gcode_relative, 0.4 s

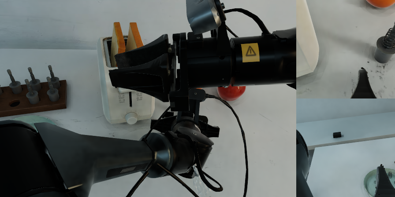R 274 53 322, 10 98 -17, 99 -11 -6, 29. L 423 -70 62, 81 -12 -57, -15 -99 -1, 47. Camera 19 29 507, 73 -2 -68, -1 -100 2

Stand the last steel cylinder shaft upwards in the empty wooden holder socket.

T1 G91 G1 X-1.0 Y-2.4 Z1.6 A-0.1 B-1.2 C0.0 S29.5
T2 G91 G1 X6.5 Y-11.4 Z-2.0 A-1.0 B-1.6 C0.0 S47.9
